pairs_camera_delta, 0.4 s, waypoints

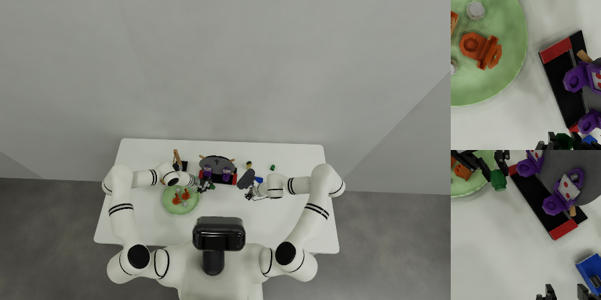R 116 204 1266, -21 21 96, 61 -74 29, 33. L -80 175 1281, 43 24 87, 47 -89 1, 21. Camera 1330, -1 -49 -87

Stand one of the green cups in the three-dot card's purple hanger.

R: position x=+35 y=-20 z=+26 rotation rx=+4.0 ry=+7.2 rz=-25.2 grip=+1 | L: position x=-4 y=-24 z=+6 rotation rx=+16.0 ry=-7.0 rz=+19.2 grip=-21
